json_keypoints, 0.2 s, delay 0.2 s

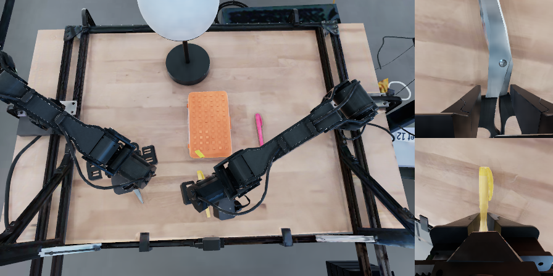R -228 11 49, -8 36 -93, 20 -91 -37, 9. L -149 228 50, 2 3 -100, -23 97 2, 27. Camera -306 12 809, 30 -2 -95, -3 -100 1
{"right": {"points": [-218.4, -31.9, 160.2, -231.1, 23.9, 53.8, -225.4, -2.1, 43.3]}, "left": {"points": [-151.5, 225.4, 169.5, -154.1, 251.4, 50.1, -143.5, 205.5, 49.1]}}

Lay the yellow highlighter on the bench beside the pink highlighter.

{"right": {"points": [-186.9, -157.2, 157.1, -195.2, -102.9, 49.9, -192.7, -121.3, 42.3]}, "left": {"points": [-87.5, 126.9, 193.6, -87.8, 137.7, 73.6, -83.6, 118.2, 73.5]}}
